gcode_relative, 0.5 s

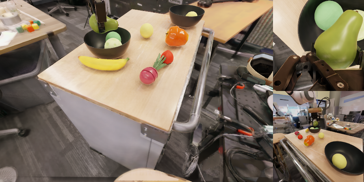R 701 77 99, 7 -6 -100, -74 66 -9, 61. Camera 389 460 294, 27 -60 -75, -92 -40 -1

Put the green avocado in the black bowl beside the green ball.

G91 G1 X2.4 Y2.7 Z-14.4 A0.0 B0.0 C0.0 S21.1
